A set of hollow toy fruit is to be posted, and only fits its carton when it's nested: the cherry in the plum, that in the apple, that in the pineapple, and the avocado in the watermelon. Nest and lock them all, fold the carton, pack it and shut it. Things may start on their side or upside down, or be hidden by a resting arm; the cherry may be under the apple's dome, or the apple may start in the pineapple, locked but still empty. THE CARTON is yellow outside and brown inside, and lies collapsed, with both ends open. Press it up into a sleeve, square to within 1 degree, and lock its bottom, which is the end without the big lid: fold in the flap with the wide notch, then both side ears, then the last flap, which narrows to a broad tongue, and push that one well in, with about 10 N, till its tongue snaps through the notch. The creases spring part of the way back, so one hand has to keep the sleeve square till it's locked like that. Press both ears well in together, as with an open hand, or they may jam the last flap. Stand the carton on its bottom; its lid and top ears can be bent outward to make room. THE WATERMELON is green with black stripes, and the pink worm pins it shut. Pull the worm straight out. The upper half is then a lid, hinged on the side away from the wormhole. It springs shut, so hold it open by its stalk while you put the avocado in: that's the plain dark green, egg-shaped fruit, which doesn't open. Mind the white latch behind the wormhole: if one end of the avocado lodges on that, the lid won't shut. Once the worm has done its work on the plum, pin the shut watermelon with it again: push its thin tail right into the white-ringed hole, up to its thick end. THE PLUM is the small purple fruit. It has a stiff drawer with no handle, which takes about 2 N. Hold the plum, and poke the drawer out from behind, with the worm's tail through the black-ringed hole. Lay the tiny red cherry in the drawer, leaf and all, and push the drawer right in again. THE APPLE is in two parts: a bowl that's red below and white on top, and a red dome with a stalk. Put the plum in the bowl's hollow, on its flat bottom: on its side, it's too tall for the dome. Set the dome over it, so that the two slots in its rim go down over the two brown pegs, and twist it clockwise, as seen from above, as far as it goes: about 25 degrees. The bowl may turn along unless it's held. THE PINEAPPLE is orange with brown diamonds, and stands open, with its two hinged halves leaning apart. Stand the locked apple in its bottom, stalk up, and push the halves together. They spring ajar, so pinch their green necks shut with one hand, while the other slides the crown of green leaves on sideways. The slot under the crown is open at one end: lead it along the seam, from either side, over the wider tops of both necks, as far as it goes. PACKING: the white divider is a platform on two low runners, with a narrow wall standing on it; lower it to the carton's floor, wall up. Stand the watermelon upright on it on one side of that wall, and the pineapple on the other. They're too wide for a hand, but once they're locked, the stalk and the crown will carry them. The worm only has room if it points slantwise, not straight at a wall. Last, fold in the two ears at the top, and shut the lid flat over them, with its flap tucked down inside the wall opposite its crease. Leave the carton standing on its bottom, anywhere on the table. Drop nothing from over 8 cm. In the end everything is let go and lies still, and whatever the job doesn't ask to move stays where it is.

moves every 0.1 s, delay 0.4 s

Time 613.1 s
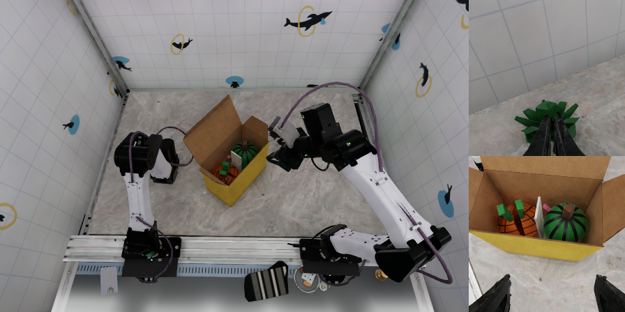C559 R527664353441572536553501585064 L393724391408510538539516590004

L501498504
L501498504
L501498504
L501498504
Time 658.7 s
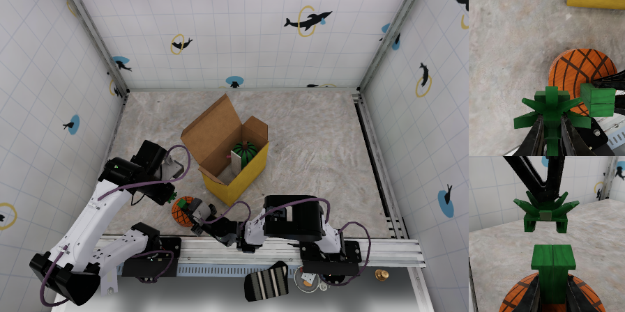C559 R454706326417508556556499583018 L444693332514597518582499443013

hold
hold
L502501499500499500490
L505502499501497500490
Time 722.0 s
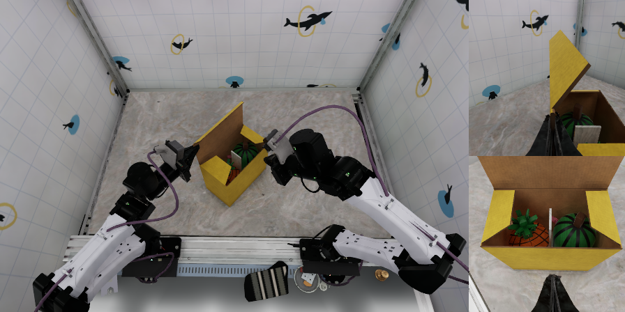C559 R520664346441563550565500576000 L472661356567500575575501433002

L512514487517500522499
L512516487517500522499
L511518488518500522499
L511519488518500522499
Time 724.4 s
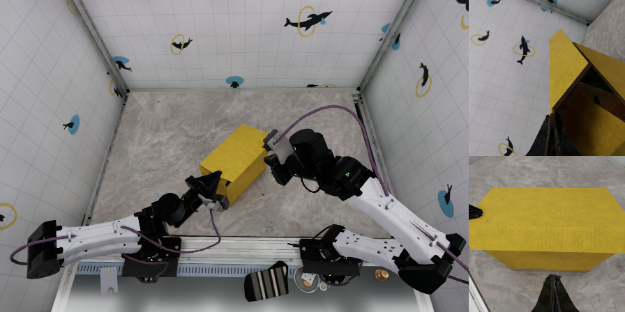C559 R520664346441563550565500576000 L487676342566501575528593474002

L501503499
L501503499
L501502499
hold
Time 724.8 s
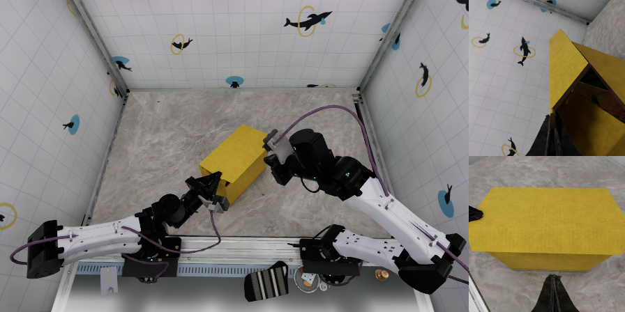C559 R520664346441563550565500576000 L487677341566501575526594476002

hold
R498501500495506501500
R496502500490512502500
R494503500486518503500
R496505502484522503500
R500508502482525502500
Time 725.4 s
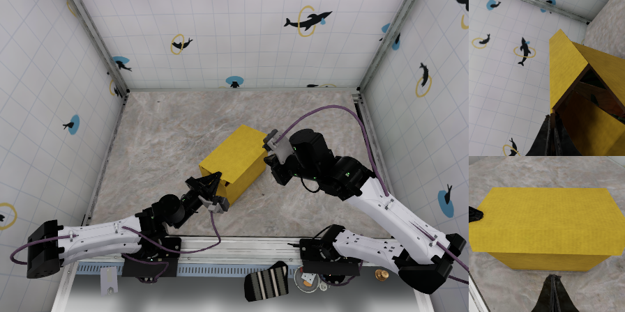C559 R520664346441563550565501576000 L487677341566500575525594477002

R503509502481526501500
R503509502480527500500
R504510501480527500500
R504512500480527500500
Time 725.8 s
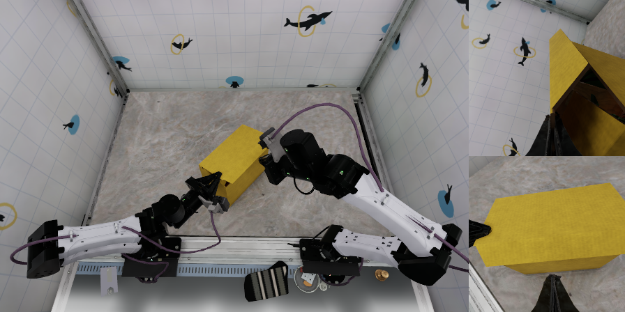C559 R516663345443565550573512567000 L487677341566500575525594477002

R506512499480527499500
R505512498480526499500
R505512498481526499500
R506513497481526498500
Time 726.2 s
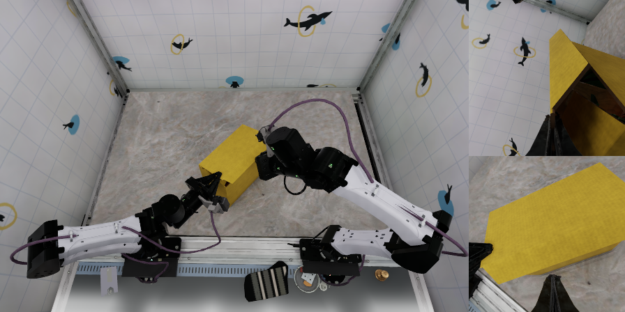C559 R514663346451571550585526546000 L487677341566500575525594477002

R506513497480526498500
R506513497480526498500
R507513496480526498500
R507514494480525497500
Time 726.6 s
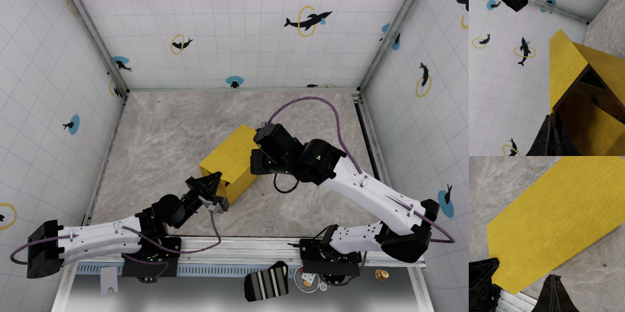C559 R512664346457577548591535524000 L487677341566500575525594477002

R506514493479524497500
R505514492478524498500
R505515491477523498500
R506515490477524498500
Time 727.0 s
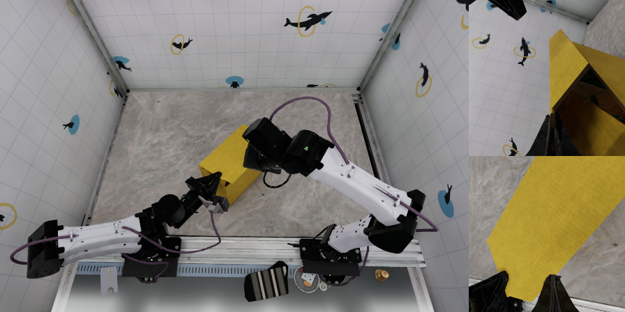C559 R510664346465583543591542492000 L487677341566500575525594477002

R506515489477523498500
R506516491477523498500
R506516493478522498500
R505519495483516497500
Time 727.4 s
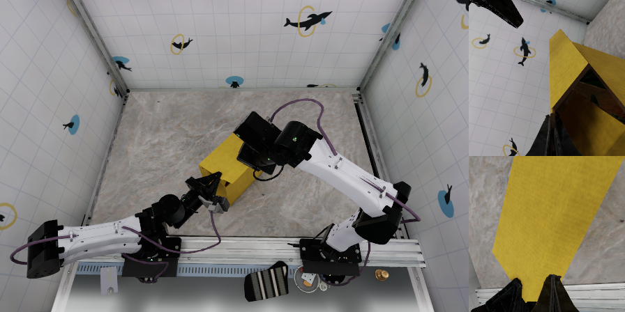C559 R507665346469588536584543467000 L487677341566500575525594477002

R504521496488510496500
R504521496491505495500
R506523497493503494500
R507525497493502493500
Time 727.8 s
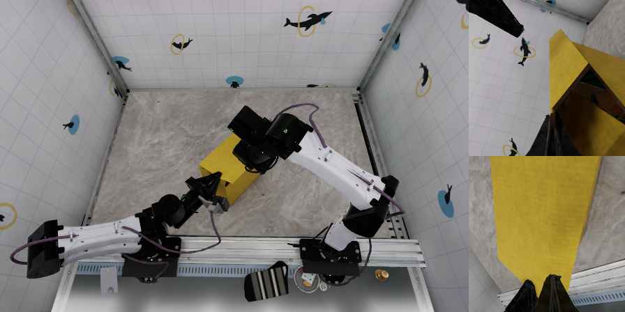C559 R505666346471592527573540445000 L487677341566500575525594477002

R508525497493502493500
R508523497494502493500
R508521497494502493500
R509518497494502494500
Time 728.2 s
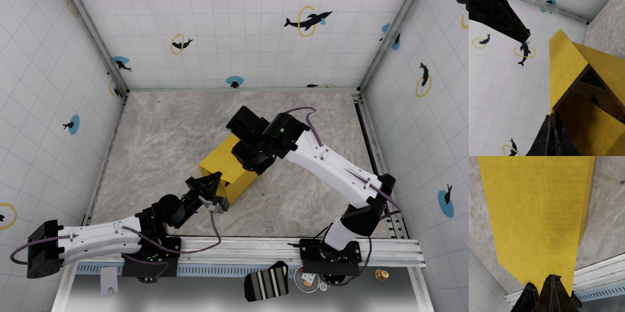C559 R504668346471592525570538439000 L487677341566500575525594477002

R508515497495501494500
R509515497495501494500
R509514497495501494500
R509514497495501494500
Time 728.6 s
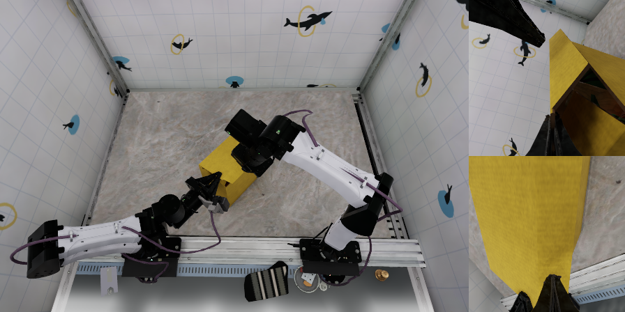C559 R504671346473593523570536438000 L487677341566500575525594477002

R508512497495501494500
R507510496496501495500
R505508496497500496500
R505505496498500497500
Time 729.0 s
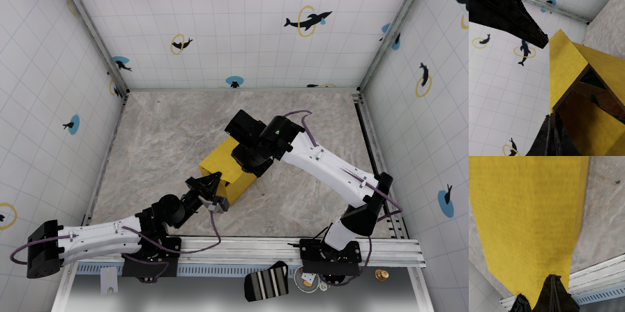C559 R505672346474594523570535438000 L487677341566500575525594477002

R503502497
R502501499
hold
hold
